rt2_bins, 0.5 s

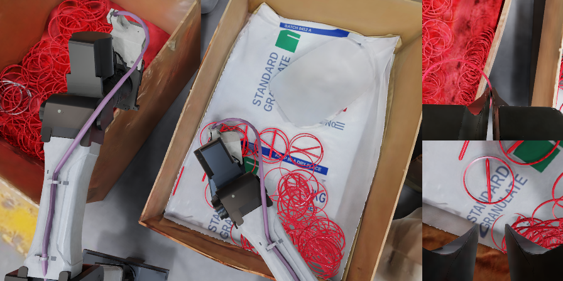R 259 26 278, 18 10 -98, 38 -92 -2, 31. L 424 267 403, 61 -5 -79, -10 -100 -1, 2. Camera 231 57 1097, 17 4 -98, 23 -97 0

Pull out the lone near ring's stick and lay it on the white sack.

0 128 130 89 127 129 129 168 132 182 117 126 128 126 255
